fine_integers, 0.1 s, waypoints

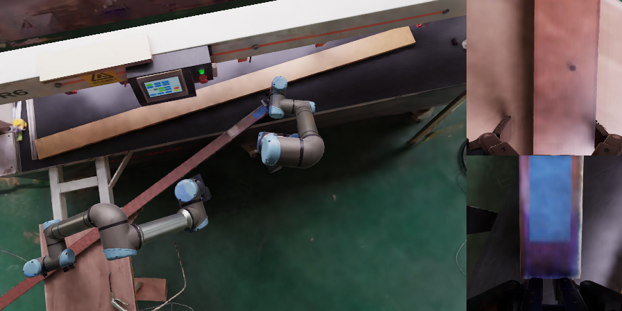R 294 -321 12, -1 0 -100, 97 24 -1, 14. L -72 1048 11, 0 0 -100, 97 25 0, 88. Camera -140 110 1701, 14 -6 -99, -38 -92 0
29373,-32068,1163,-19319,-24712,76,1445,-7202,104814,1053,19246,24801,-1,8760

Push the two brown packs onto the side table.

29269,-31170,1144,-19627,-24552,26,1433,-7555,104969,1060,19323,24740,-43,8750
